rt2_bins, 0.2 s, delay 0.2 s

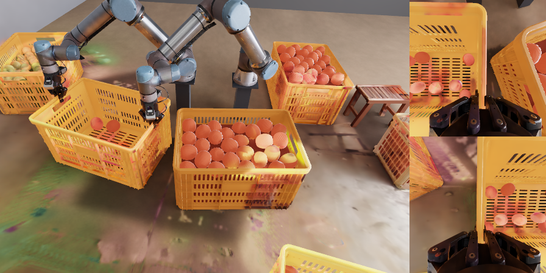R 328 -854 301, 11 -2 -99, 27 96 1, 14. L 489 -293 304, -1 1 -100, 28 96 0, 14. Camera 1460 4 1199, -72 -2 -70, -6 100 3

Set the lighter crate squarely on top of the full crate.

0 130 128 147 128 128 128 255 130 127 147 128 128 128 254
